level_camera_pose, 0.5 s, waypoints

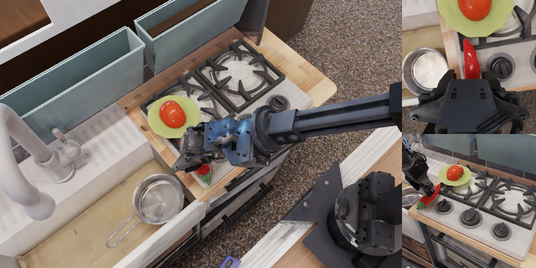R -3 503 205, -13 96 23, 86 0 50, 37. Camera 550, 0 89 45, 100 -1 0
R499626301487596523586500550037

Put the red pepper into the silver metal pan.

R500633301488597523586499551036
